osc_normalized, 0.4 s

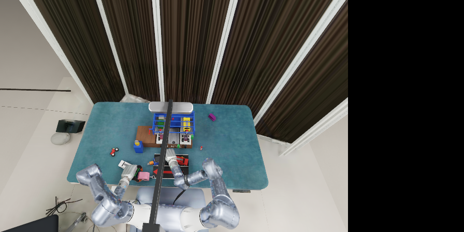R 375 71 30, -18 68 -71, 96 28 2, 43, tips -23 93 113, -39 129 134, -34 77 77, -48 82 64, -65 80 58. L 252 201 59, 2 -58 -82, 100 2 1, 54, tips -4 91 125, 11 133 149, 13 82 72, 32 78 72, 49 80 66. Camera -93 -35 1273, 56 3 -82, 5 -100 0

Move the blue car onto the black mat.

[0.001, 0.000, 0.000, -0.010, 0.011, -0.002, -0.16, -0.009, -0.021, 0.024, 0.000, 0.028, 0.004, 0.000, 0.000, 0.000, 0.000, 0.000, 0.000, 0.000, 0.000, 0.000, 0.121, -0.007, 0.145, -0.097, -0.032, 0.029, -0.17, 0.000, 0.000, 0.000, 0.000, 0.000, 0.000, 0.000, 0.000, 0.000, 0.000, 0.000, 0.000, 0.000, 0.000, 0.000]
